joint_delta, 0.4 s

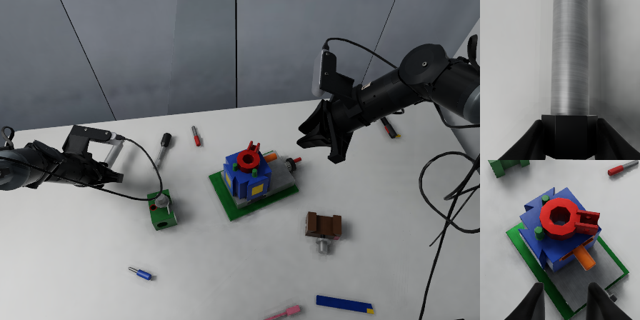R joints 11 100 -74 40 56 -80, 367 -123 224, 21 59 -78, 95 -32 1, 26. L joints 7 120 -67 -39 20 60, 453 313 44, 43 -15 -89, -33 -94 1, 32. Camera 10 48 710, 55 -8 -83, -14 -99 0

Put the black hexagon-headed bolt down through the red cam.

R500500500500500500501 L498493499499504504468
